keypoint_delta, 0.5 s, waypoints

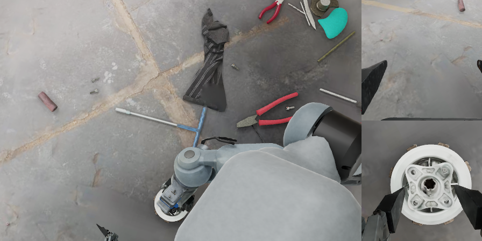R -22 1402 82, -18 96 -23, -76 1 65, 63. L -258 1219 -23, -58 58 58, 70 -1 71, 101. Camera 1453, 0 97 24, 100 0 0

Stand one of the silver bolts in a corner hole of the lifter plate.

R508459516499493483489497485
